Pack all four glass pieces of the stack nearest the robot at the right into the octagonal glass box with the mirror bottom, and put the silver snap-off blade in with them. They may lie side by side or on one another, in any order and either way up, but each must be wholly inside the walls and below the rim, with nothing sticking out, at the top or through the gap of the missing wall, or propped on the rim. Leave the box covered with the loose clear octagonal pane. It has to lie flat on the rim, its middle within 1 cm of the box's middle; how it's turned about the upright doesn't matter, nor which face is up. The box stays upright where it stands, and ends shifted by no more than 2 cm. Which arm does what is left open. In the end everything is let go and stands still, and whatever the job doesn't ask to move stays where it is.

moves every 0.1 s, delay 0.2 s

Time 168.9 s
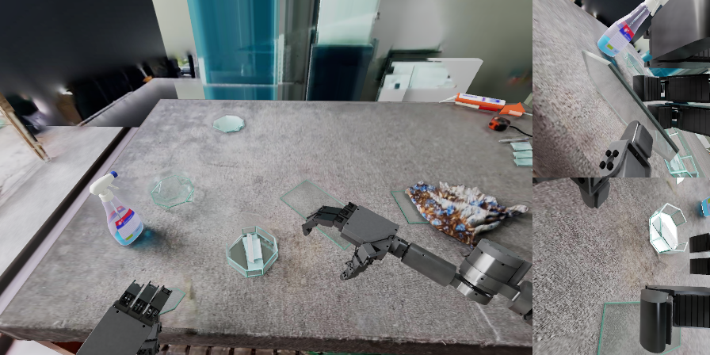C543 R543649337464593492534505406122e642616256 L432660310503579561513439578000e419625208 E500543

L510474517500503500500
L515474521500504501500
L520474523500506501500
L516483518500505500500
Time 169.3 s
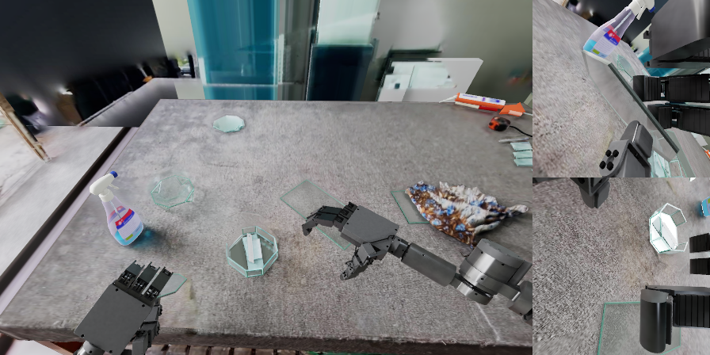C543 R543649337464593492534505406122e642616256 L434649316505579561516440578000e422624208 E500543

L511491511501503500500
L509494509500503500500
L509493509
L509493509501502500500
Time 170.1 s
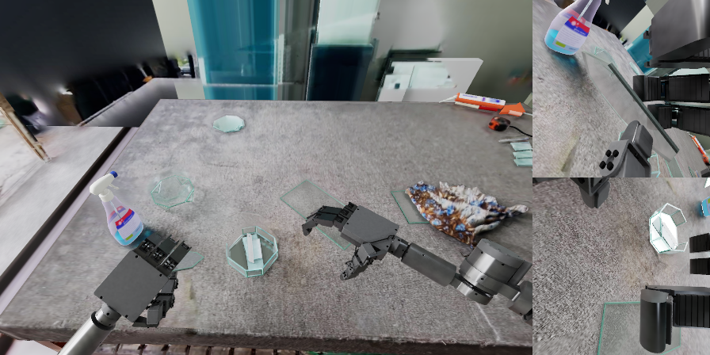C543 R543649337464593492534505406122e642616256 L445640327512579560524439576000e422626215 E500543

L511498508500503500500
L511497509500502500500e505501511
L510497508500502500500
L510498508501503500500
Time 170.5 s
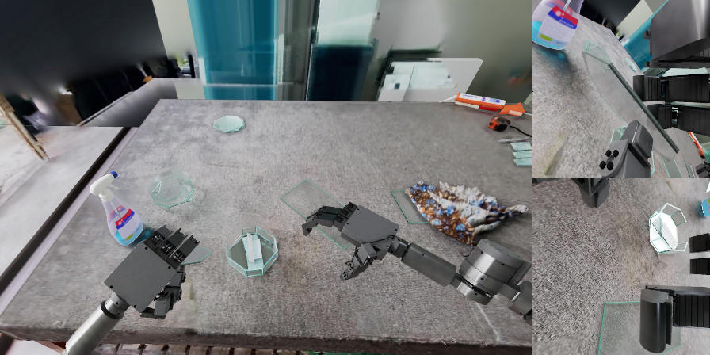C543 R543649337464593492534505406122e642616256 L449638330514579559527439575000e422627218 E500543

L511500507
L512499508500503500500
L512499508500503500500
L512499508500503500500
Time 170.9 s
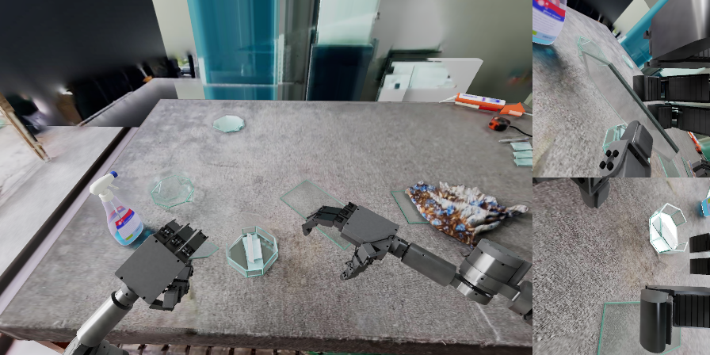C543 R543649337464593492534505406122e642616256 L454638333516579559530439574000e423627223 E500543

L512500508
L507500505
L507500505500502500500
L510500507500503500500
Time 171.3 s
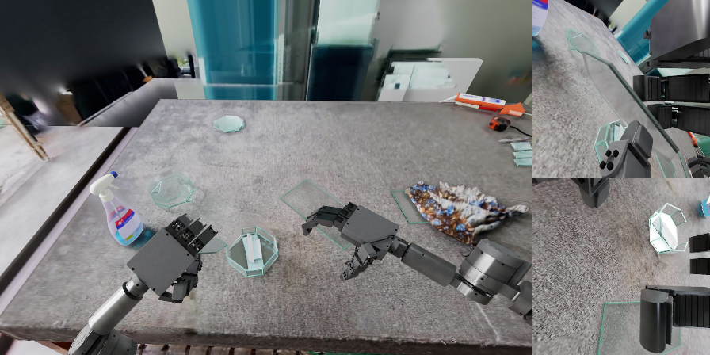C543 R543649337464593492534505406122e642616256 L458638336518579558532439573000e424628227 E500543

L512499508500503500500
L511499507500503500500
L511499508501503500500
L512500508501502500500
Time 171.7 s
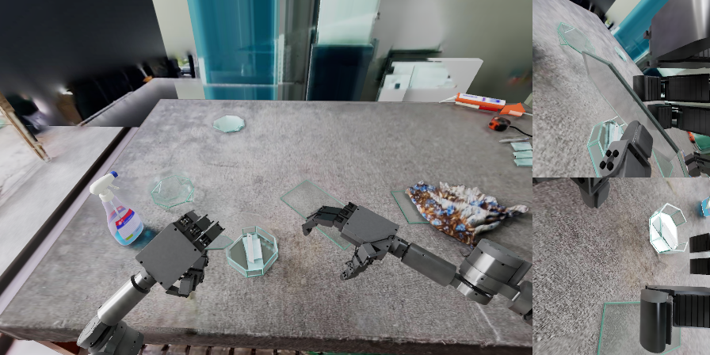C543 R543649337464593492534505406122e642616256 L463637339521579557535439571000e424628231 E500543

L508500505
L507499505500502500500
L510500507500503500500
L512499508500503500500
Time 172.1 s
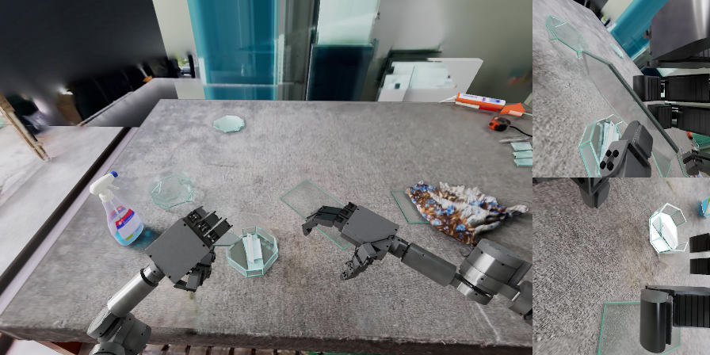C543 R543649337464593492534505406122e642616256 L466637342522579557537439570000e424628234 E500543

L511499508
L510499507500502500500
L510500506500503500500
L508500506
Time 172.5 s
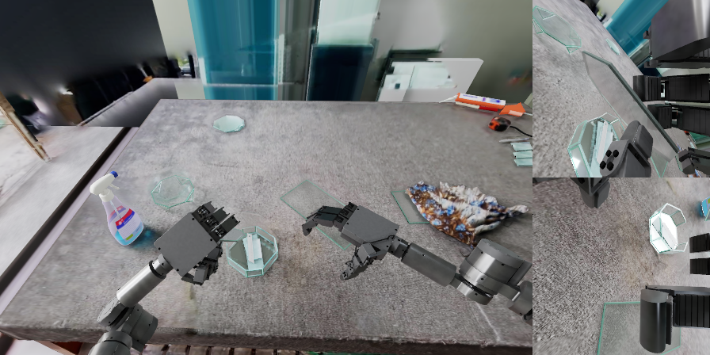C543 R543649337464593492534505406122e642616256 L472637345524579556540439569000e424628239 E500543

L507499505500501500500
L507499505500502500500
L506500504
L505500504
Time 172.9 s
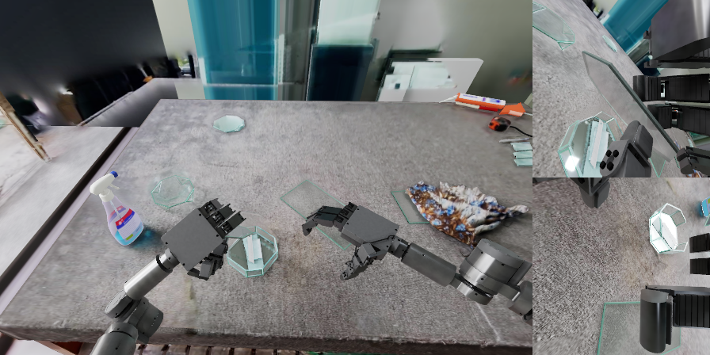C543 R543649337463593492534505406122e642616256 L474637347525579555541439568000e425627242 E500543

L506500504500501500500
L505500503
L504500503500501500500
L504500503
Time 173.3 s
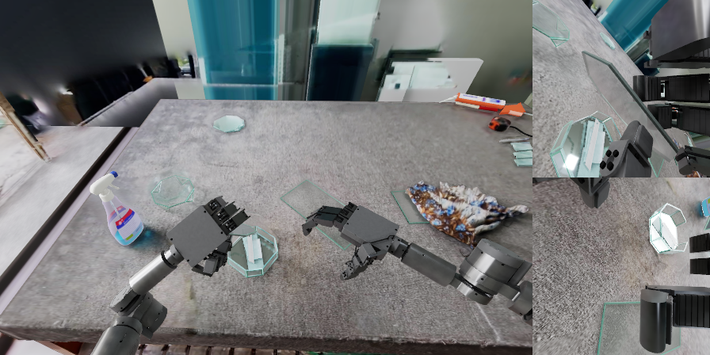C543 R543649337463593492534505406122e642616256 L477637349526579555543439567000e425627245 E500543

L503500502500501500500
L503500502
L503500502
L503500501500501500500
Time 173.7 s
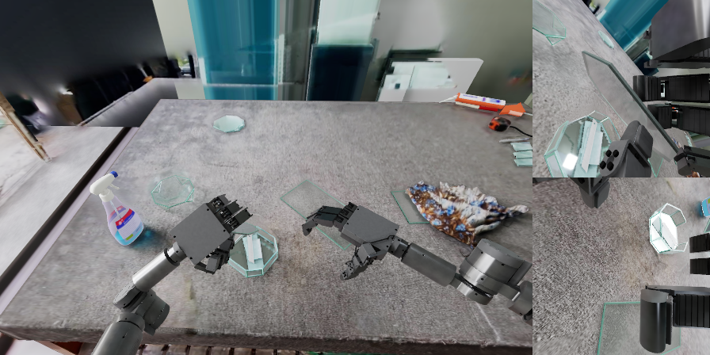C543 R543649337463593492534505406122e642616256 L478637350527579554543440567000e425626247 E500543

L502500501
L502500502
L502500502
L502500501
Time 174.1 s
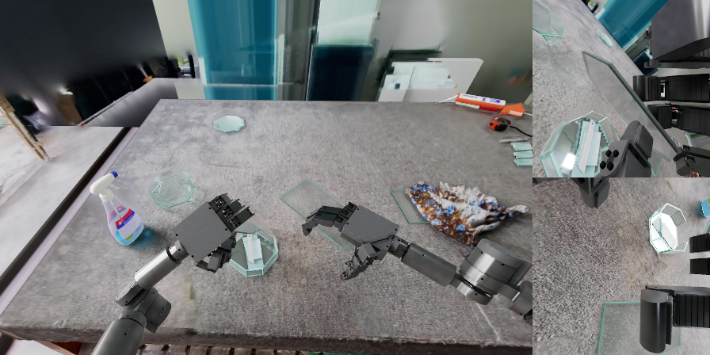C543 R543649337463593492534505406122e642616256 L479637350527580554544440567000e425626248 E500543

L502501501500501500500
L502501501
L502500502
L502500502
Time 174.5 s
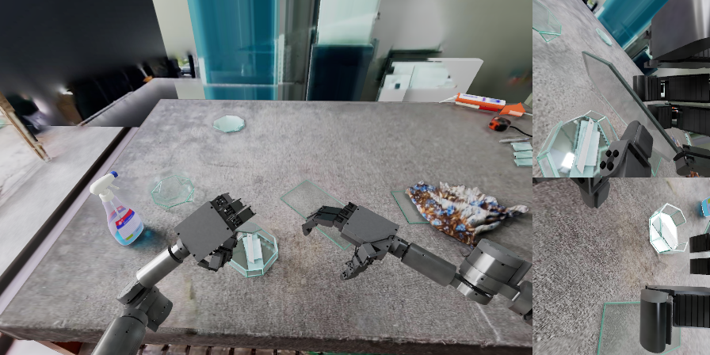C543 R543649337463593492534505406122e642616256 L480637351528580554544440566000e425626249 E500543

L502500501
L502500501
L501500501500501500500
hold
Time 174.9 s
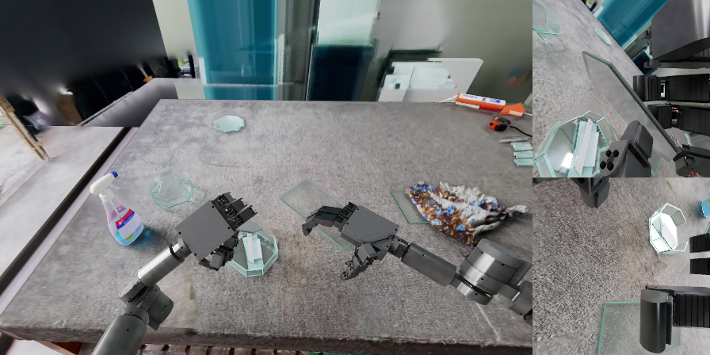C543 R543649337463593492534505406122e642616256 L481637351528579554545440566000e425626250 E500543

hold
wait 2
L496501495
L492502491
L492503490
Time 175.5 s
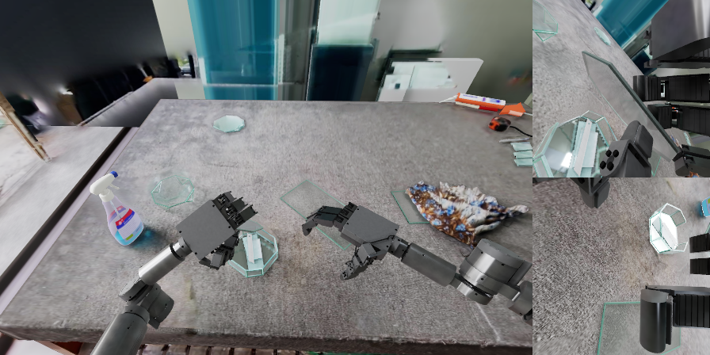C543 R543649337463593492534505406122e642616256 L481637351528579554545440566000e425626250 E500543

L491502490
L490502489
L491502489501499500500
L495502493
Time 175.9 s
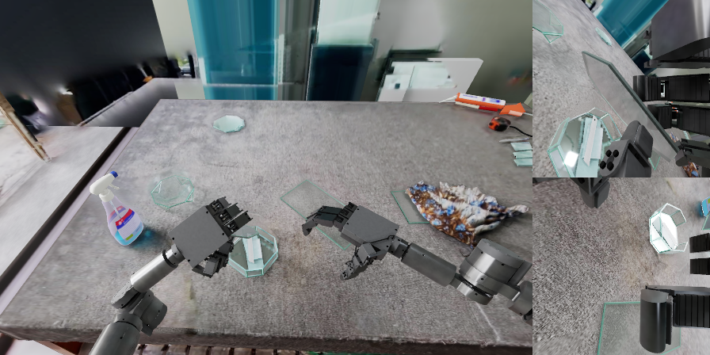C543 R543649337463593492534505406122e642616256 L477637346528579554546440565000e423627245 E500543

L494502493
L492502491
L491503490
L491502489
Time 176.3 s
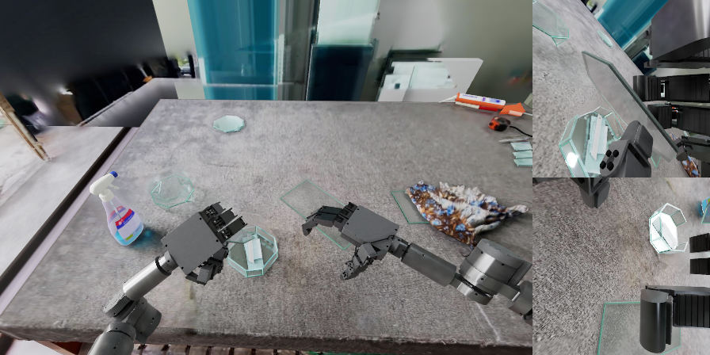C543 R543649337463593492534505406122e642616256 L475638343528579555545439565000e422628242 E500543

L490502489500499500500
L490502489
L495502494
L495502494
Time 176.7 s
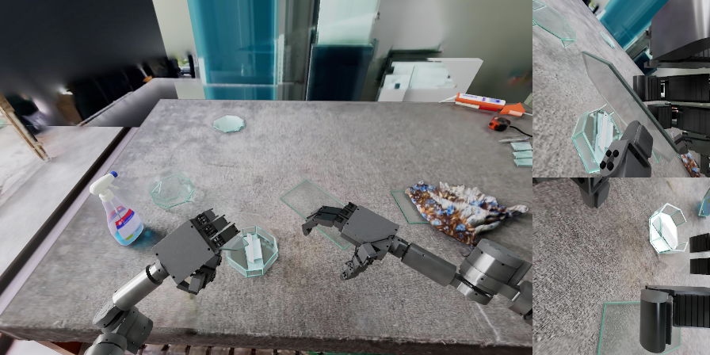C543 R543649337463593492534505406122e642616256 L471638339528579555545439566000e421629237 E500543

L492502491
L490502489
L490502489
L491502489
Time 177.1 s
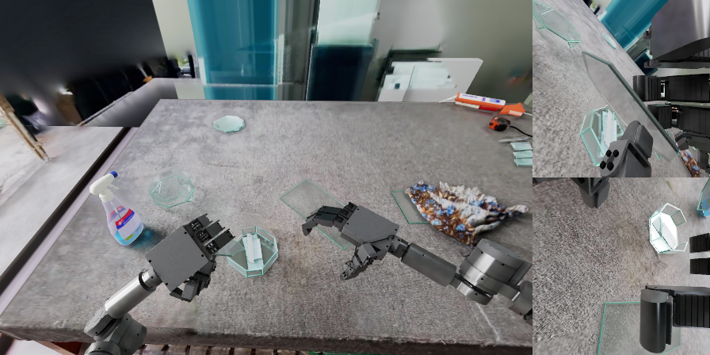C543 R543649337463593492534505406122e642616256 L467639335528579555544439566000e419629233 E500543

L491502490499499500500
L495502493
L495502493
L492502491
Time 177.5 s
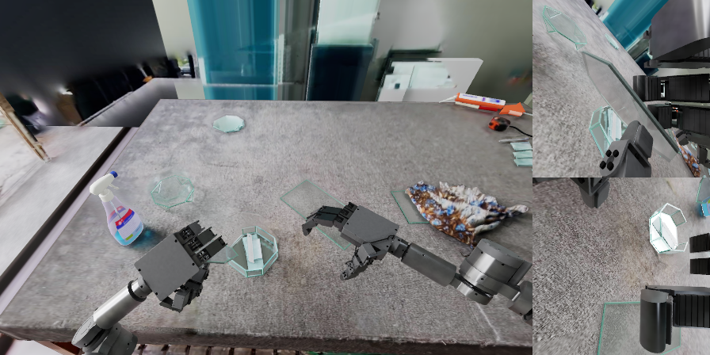C543 R543649337463593492534505406122e642616256 L464640331527580554544440567000e418630229 E500543

L490502490
L490502489
L491502489
L491502489
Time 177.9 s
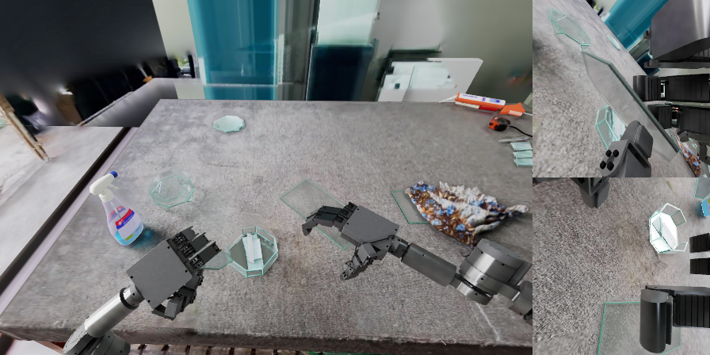C543 R543649337463593492534505406122e642616256 L460640327527579554544440567000e417630226 E500543

L495502494
L495503494500499500500
L492504491
L492505489
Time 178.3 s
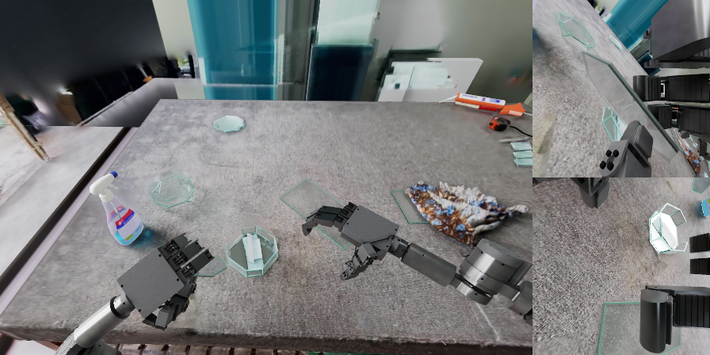C543 R543649337463593492534505406122e642616256 L458641324527580554544440567000e415630223 E500543

L492504490
L491505489
L494504492
L495505493
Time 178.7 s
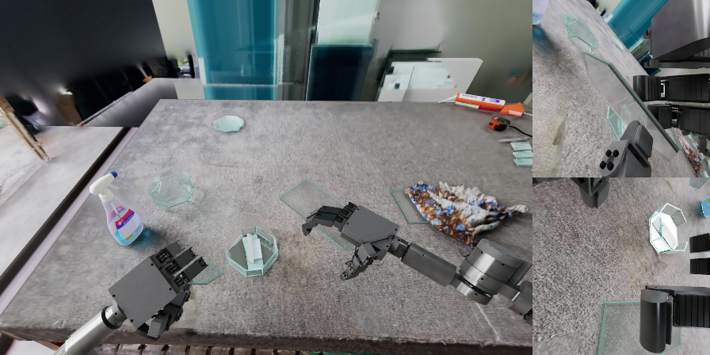C543 R543649337463593492534505406122e642616256 L454643319527579554543440567000e414629219 E500543

L494507491
L493509490
L494509490
L494508491
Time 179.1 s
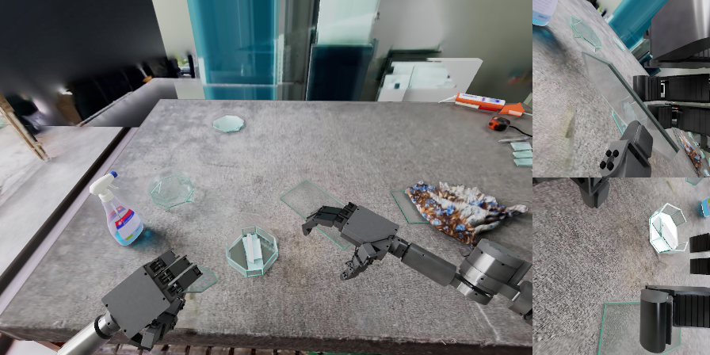C543 R543649337463593492534505406122e642616256 L452645316527579555543439567000e412629217 E500543

L495509492
L496510492
L496511492
L496510493
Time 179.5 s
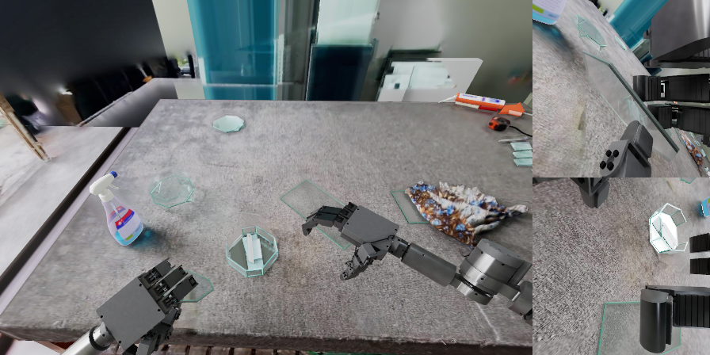C543 R543649337463593492534505406122e642616256 L450649312527579555543439567000e411629216 E500543

L497509493
L498506495
L498506496
L498507496
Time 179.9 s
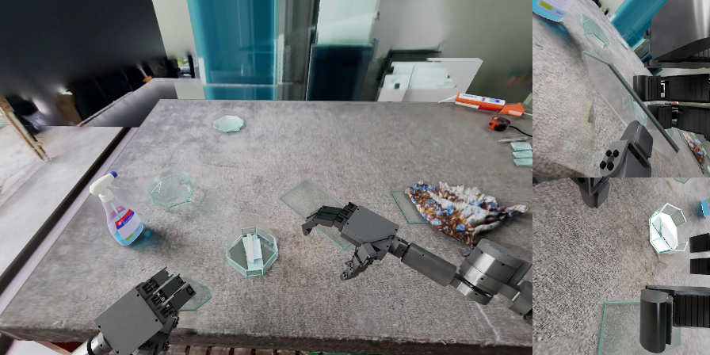C543 R543649337463593492534505406122e642616256 L449652309527579555543440567000e410629215 E500543

L498507496
L498507496
L498506497
L498505497
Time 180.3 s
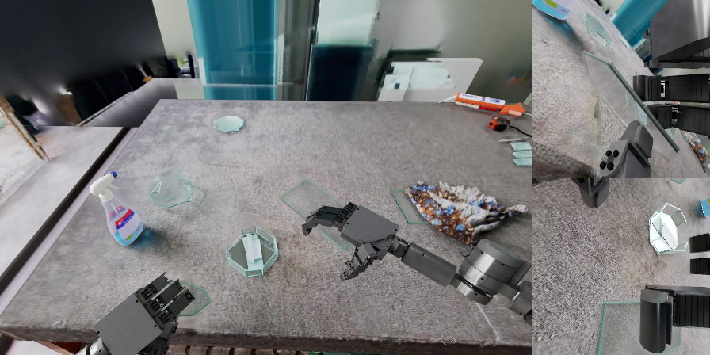C543 R543649337463593492534505406122e642616256 L448655308527580554543440567000e409629214 E500543

L499505497
L499504498e504500500
L499504499
L500504500
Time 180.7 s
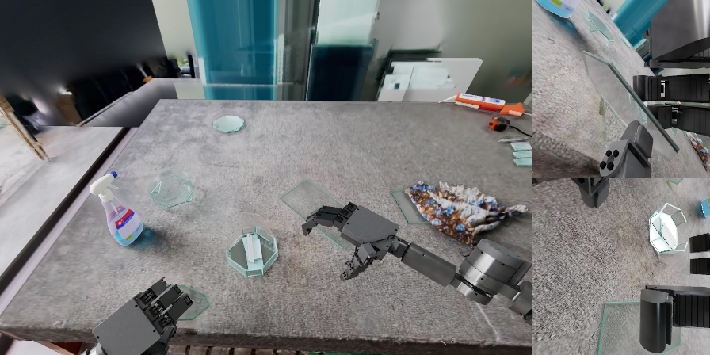C543 R543649337463593492534505406122e642616256 L447658306527580554543440567000e408629215 E500543

L500503500
L500503499
L500503499
L500503500
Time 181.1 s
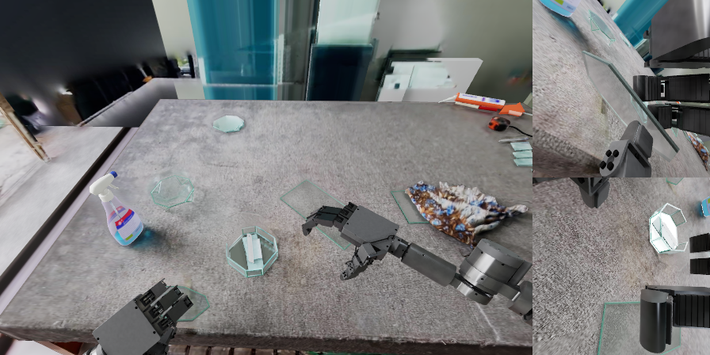C543 R543649337463593492534505406122e642616256 L447659306527580554543440567000e409629215 E500543

L500503500
L500503500
L500502500
L500502500
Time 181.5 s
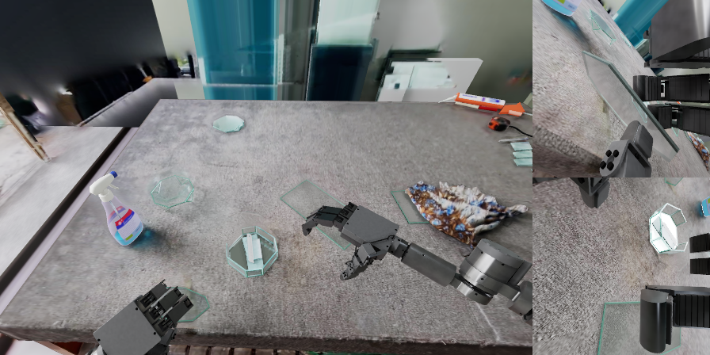C543 R543649337463593492534505406122e642616256 L447660306527580554543440567000e409629216 E500543

L500503500
L500503500
L499503500
L500503500
